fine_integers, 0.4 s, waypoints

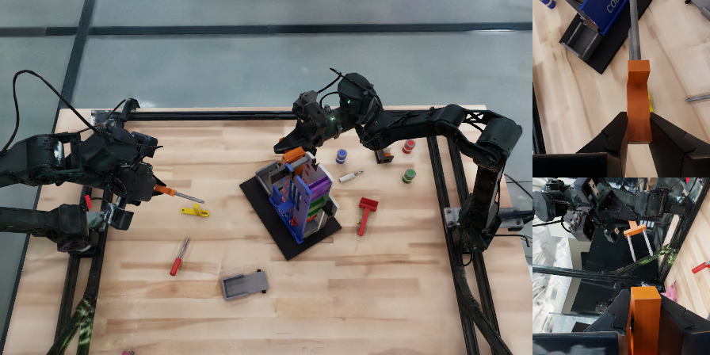R 141 -11 233, -45 89 0, 10 5 -99, 12. L 57 241 221, 14 -57 -81, -87 32 -38, 13. Camera -310 11 1041, 43 1 -90, 0 -100 -1
14119,-1113,23302,-15138,-4520,2790,1217,5677,24125,22131,14971,-23914,8693,1276

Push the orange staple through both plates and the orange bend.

13989,-528,23411,-14947,-5141,2618,0,5629,24124,22117,14931,-23919,8688,0
